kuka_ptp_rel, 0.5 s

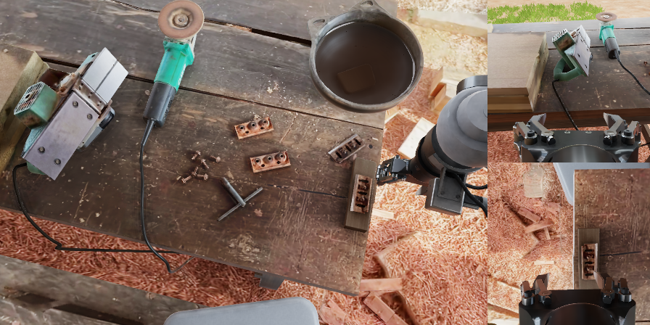R joints -85 -18 57 121 5 31 -79, 348 -323 127, 8 -2 -100, 35 93 0, 69. L joints 137 -50 -110 -123 -55 31 47, 299 451 154, 75 -29 -59, -37 -93 -2, 88. Camera 130 -6 885, 37 -4 -93, -12 -99 0

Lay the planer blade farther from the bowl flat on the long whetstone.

R: PTP_REL {A1 1.88, A2 -0.73, A3 -2.12, A4 0.06, A5 0.06, A6 0.16, A7 0.88}
R: GRIP(70.1)
